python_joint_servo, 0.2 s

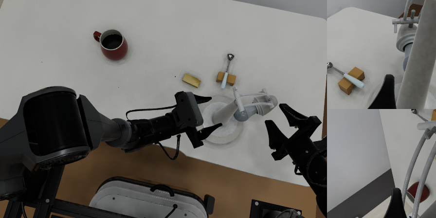R joints -36 96 -3 -67 -65 117, 256 -261 222, 79 45 -42, -54 19 -82, 54. L joints -59 125 -41 -1 -59 1, 241 -106 185, 48 -81 -34, -86 -51 0, 67. Camera 69 -13 852, 23 5 -97, 20 -98 0
right.servo_j([-0.634, 1.680, -0.055, -1.168, -1.140, 2.048])
right.gripper.move(0.054)
left.servo_j([-1.030, 2.183, -0.722, -0.016, -1.037, 0.009])
left.gripper.move(0.067)

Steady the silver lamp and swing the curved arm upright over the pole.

right.servo_j([-0.533, 1.727, -0.065, -1.039, -1.150, 2.020])
left.servo_j([-1.032, 2.207, -0.766, -0.020, -1.016, 0.012])
